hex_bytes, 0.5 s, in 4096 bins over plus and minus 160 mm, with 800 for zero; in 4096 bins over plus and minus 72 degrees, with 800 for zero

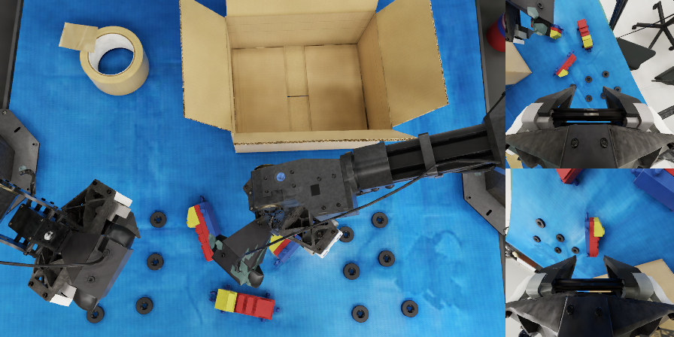R 96 715 73, 31 95 -9, -70 29 65, 56. L -167 640 15, 41 89 -22, -48 0 -88, 56. Camera 789, 2 98 21, 100 -2 0

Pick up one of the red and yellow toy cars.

7BA83C9A080D80F807000800800800800800800000
